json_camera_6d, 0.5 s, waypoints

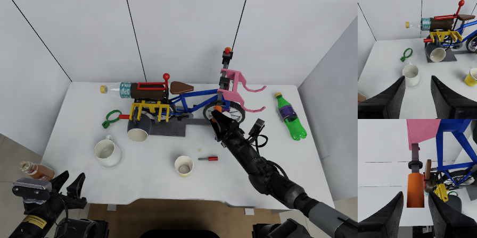R 113 -4 631, -53 -73 43, 2 49 87, 39. L -288 159 555, 14 -51 85, 99 11 -9, 40. Camera 850, -1 -49 -87
{"right": {"position": [0.113, -0.004, 0.631], "rotation": [0.848, -0.470, 0.246, 0.021, 0.494, 0.869], "gripper": 0.039}, "left": {"position": [-0.288, 0.159, 0.555], "rotation": [0.048, -0.852, -0.521, 0.989, 0.113, -0.092], "gripper": 0.040}}

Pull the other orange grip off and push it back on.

{"right": {"position": [0.114, -0.004, 0.631], "rotation": [0.850, -0.465, 0.247, 0.016, 0.493, 0.870], "gripper": 0.010}, "left": {"position": [-0.287, 0.158, 0.555], "rotation": [0.052, -0.852, -0.522, 0.989, 0.116, -0.091], "gripper": 0.040}}
